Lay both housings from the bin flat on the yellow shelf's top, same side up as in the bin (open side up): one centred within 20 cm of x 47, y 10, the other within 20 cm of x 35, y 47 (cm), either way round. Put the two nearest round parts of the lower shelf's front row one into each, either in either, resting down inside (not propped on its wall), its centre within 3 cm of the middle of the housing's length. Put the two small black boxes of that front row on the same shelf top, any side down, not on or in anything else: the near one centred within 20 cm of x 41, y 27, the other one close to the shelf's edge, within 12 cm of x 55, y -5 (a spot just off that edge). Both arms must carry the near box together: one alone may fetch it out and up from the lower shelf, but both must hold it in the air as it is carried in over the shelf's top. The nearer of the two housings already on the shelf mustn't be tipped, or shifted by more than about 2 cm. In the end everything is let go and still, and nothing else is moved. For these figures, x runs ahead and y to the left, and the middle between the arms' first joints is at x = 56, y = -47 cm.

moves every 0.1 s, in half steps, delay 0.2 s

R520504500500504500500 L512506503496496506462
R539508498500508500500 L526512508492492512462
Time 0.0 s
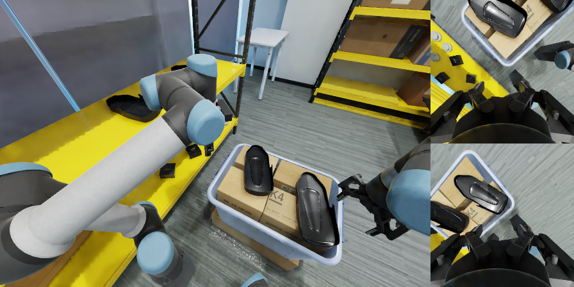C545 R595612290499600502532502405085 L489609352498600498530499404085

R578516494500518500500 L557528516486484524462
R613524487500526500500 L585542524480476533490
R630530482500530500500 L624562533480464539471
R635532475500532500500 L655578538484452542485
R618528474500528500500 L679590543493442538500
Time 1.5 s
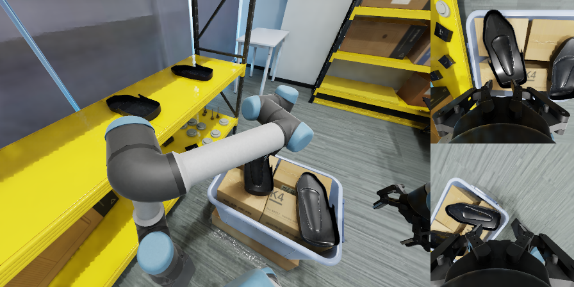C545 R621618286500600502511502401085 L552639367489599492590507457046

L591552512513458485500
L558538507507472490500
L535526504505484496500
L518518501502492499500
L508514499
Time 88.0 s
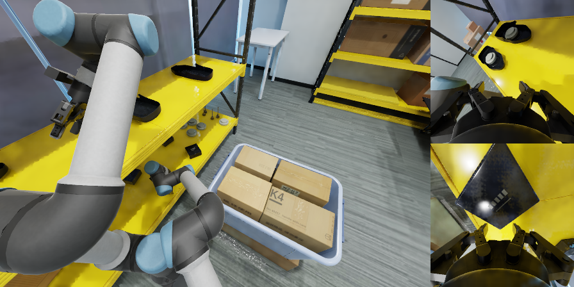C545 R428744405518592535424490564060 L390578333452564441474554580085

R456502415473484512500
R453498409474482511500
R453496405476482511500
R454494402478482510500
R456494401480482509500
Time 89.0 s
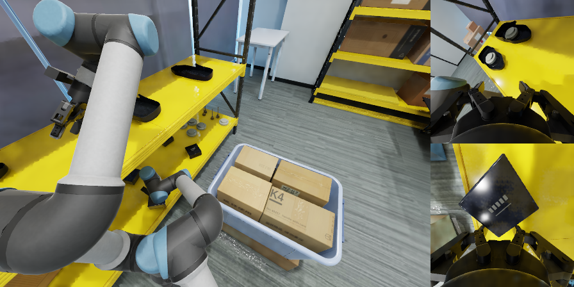C545 R415747380505599516415496552060 L390578333452564441474554580085

R465492397491482504500
R470492397491482504500
R472492397491482504500
R473492396488482503500
R473492396486482504500
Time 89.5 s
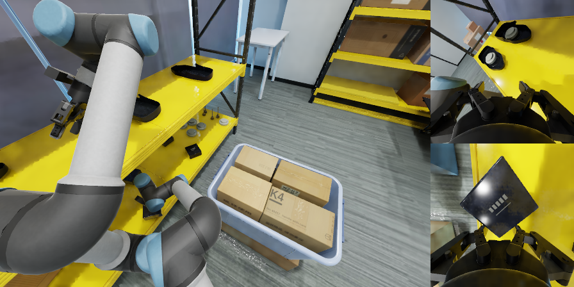C545 R410747363502599510410497543060 L390578333452564441474554580085

R475492395483482505500
R477492394481482506500
R482492394476482506500
R484492395475482507500
R488492409476484506500
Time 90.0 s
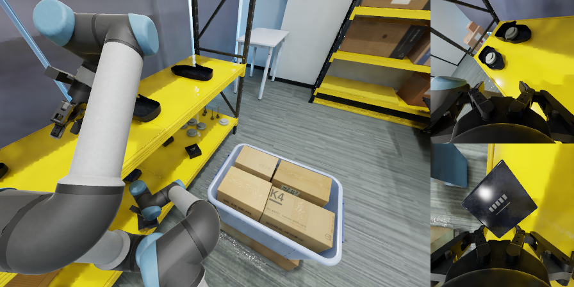C545 R406747348499600502406498535060 L390578333452564441474554580085

R490492423476488506500
R494492446484492503500
R495492465488494503500
R497492479494496501500
R498492490
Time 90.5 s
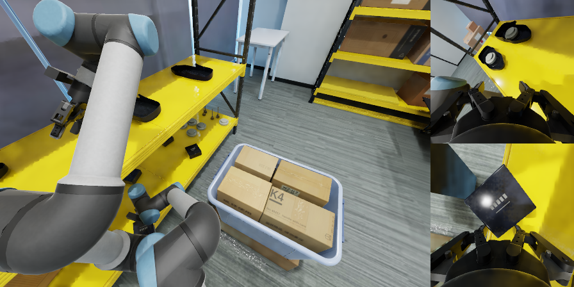C545 R405747337497600491404499529060 L390578333452564441474554580085

R499492494
R498492496
R499492498
R500494500
hold
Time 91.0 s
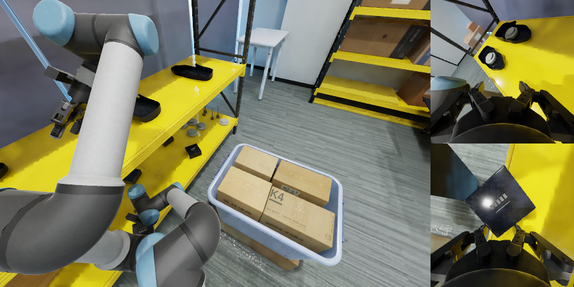C545 R404747335497599489404500527060 L390578333452564441474554580085

hold
hold
hold
hold
R502484505500502500525
R502464510500502500525
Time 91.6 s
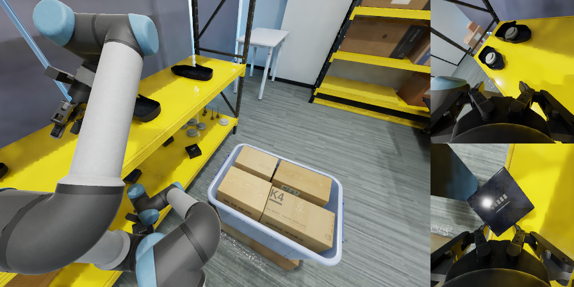C545 R404746335496599489404500527060 L390578333452564441474554580085

R516424517497504503525
R530388524492506506525
R567358523482516513512
R602340518471526517500
R635336508463534521500
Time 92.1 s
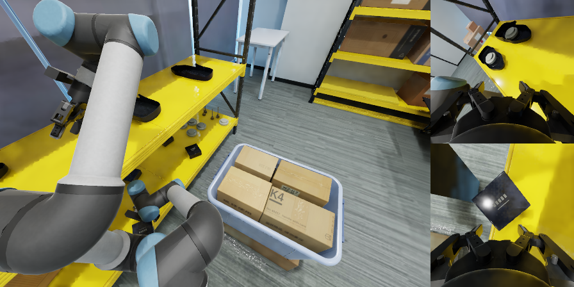C545 R406738336495599488404499529085 L390578333452564441474554580085

R659336499458542523500
R673340491459546520500
R682344485459548516500
R684348482464548512500
R687350478466548508500
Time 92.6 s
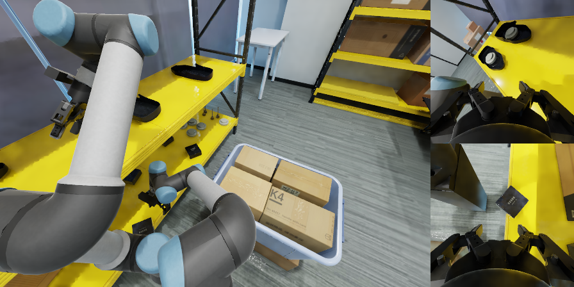C545 R426714337482594472411496545085 L390578333452564441474554580085

R688350475469548505500
R688352475473548503500
R689352473477548502500 L513510499494506496500
R689354473478548501500 L528518499489510490500
R690354470481548502500 L560538497474520476500
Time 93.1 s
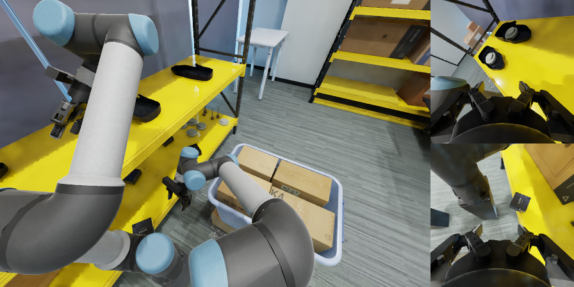C545 R454691335470587462425502566085 L390578333452564440474555580085

R690356470483548501500 L590556495460528465500
R690358470486550502500 L627582494445538454500
R691358468488550503500 L655600495433546449500
R691358468493552503500 L671620496427546458500
R690358466495552504500 L679632499423546471500
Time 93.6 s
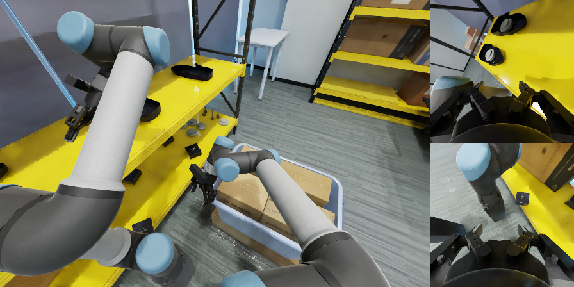C545 R485667330458583464446509584085 L402586333453560435494571570085

R692360463499556503500 L672646502432540504500
R692360463502556504500 L662658505443536534500
R691362461503560503500 L638674506458534558500
R691362461508562503500 L619688506470536575500
R684366460510562502500 L585706504478536569500
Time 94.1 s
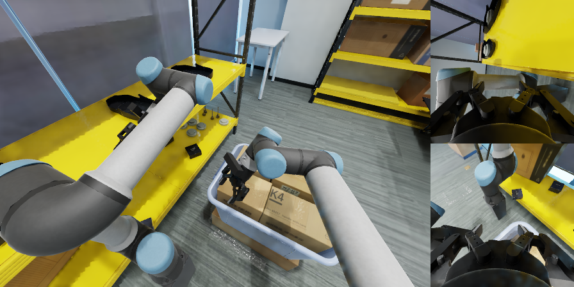C545 R512647326449582474468510594085 L425605334443541429510590543085

R678370462512562501500 L559718500484536557500
R657384465513556501500 L527728492487528534500
R639398469513552501500 L503734488489522514500
R609420475512542501500 L479736483491514491500
R584436482509534500500 L464736479492508473500
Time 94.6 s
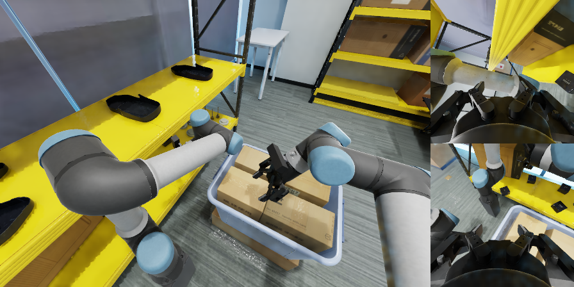C545 R539628321443582496499505600085 L438636335423511437488594532085

R556458488506522499500 L451736474497504458500
R534474494504514500500 L443736471499502448500
R518486496502506499500 L437734467502504445500
R511492500 L434732464505506443500
R504494500 L432732460507514447500
